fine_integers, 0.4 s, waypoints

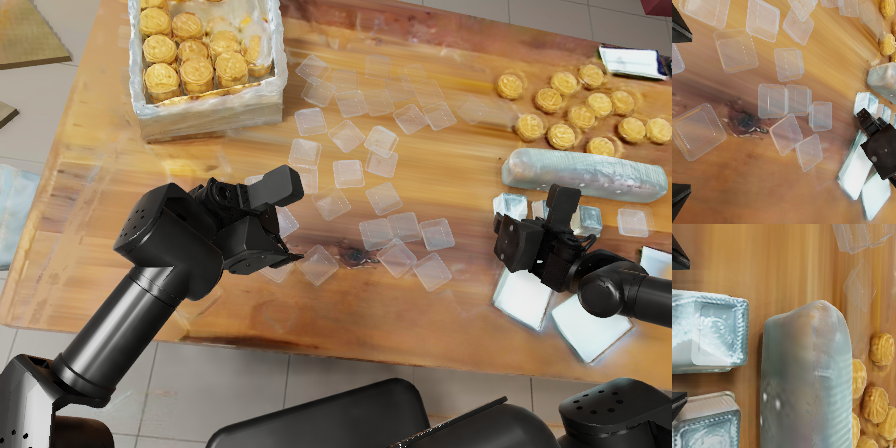R 375 -531 28, 63 -31 -71, -44 -90 0, 85. L 472 -36 159, -12 -70 -71, -99 17 0, 98. Camera 204 145 990, 28 -28 -92, -39 -91 16
37466,-53080,2773,26830,-6195,11069,8523,47240,-3601,15944,15841,-18815,6564,9783

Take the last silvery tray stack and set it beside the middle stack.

34239,-51486,10012,26807,-6208,11061,8602,47252,-3601,15923,15855,-18806,6557,9812
